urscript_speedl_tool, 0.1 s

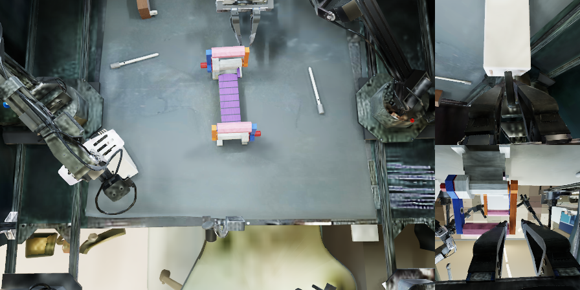R 68 915 456, 4 35 -94, 100 4 6, 21. L -313 884 160, -24 92 30, -77 0 -64, 11. Camera 1039, -1 98 18, 100 1 0

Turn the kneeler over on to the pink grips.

speedl(in_tool([0.000, 0.000, 0.000, 0.00, 0.00, 0.00]), a=5) # right
rq_move(169) # right
speedl(in_tool([0.031, -0.009, -0.015, 0.01, 0.02, 0.09]), a=5) # left
rq_move(255) # left
